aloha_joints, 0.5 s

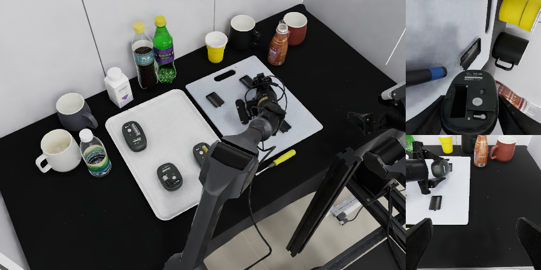R joints 1 0 -28 -3 64 3, 101 -309 178, 86 -1 -52, -2 -100 -1, 101. L joints -63 131 -94 -84 -24 -36, 365 -194 64, 72 -52 -46, 54 0 84, 58. Camera -196 373 952, 48 -30 -83, -53 -85 0
[-1.103, 2.285, -1.642, -1.463, -0.422, -0.630, 0.58, 0.020, -0.002, -0.493, -0.054, 1.121, 0.059, 1.00]

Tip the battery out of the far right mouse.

[-1.085, 2.210, -1.530, -1.330, -0.460, 0.138, 0.17, 0.020, -0.002, -0.493, -0.054, 1.121, 0.059, 1.00]
